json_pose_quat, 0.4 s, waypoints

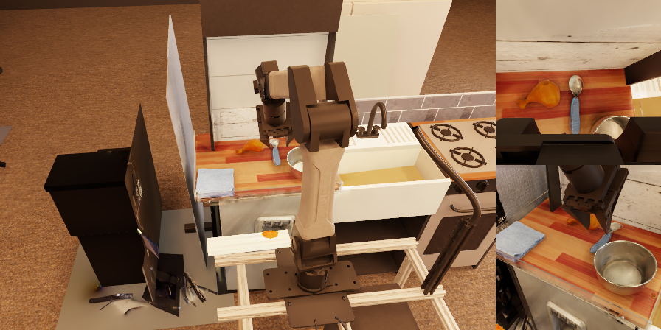R 380 5 73, 47 -16 -87, -7 -99 15, 44. Camera -415 188 711, 75 -9 -66, -12 -99 0
{"arm": {"position": [0.380, 0.005, 0.073], "rotation": [0.081, 0.966, -0.016, 0.246], "gripper": 0.044}}

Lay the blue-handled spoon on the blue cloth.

{"arm": {"position": [0.403, 0.004, 0.054], "rotation": [0.059, 0.967, -0.015, 0.248]}}
